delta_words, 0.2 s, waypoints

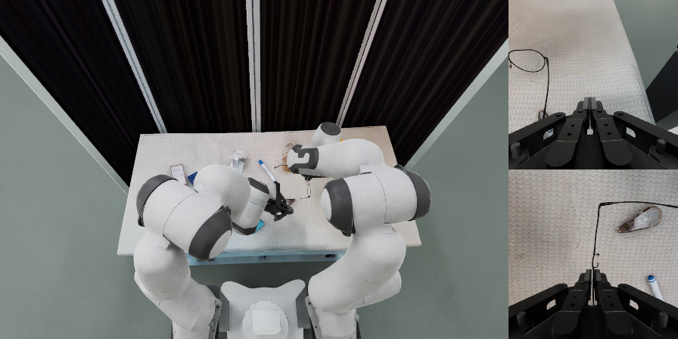R 207 1131 615, -9 100 -1, -99 -9 -9, 4. L 116 1135 464, 73 68 -2, -2 -1 -100, 1. Camera 1240, -2 87 50, 100 2 0

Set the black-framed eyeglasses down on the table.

R left 3 up 11 near 17 cw 4 tipleft 2 close 4 L right 14 down 7 away 15 tipaway 1 tipright 3 close 1
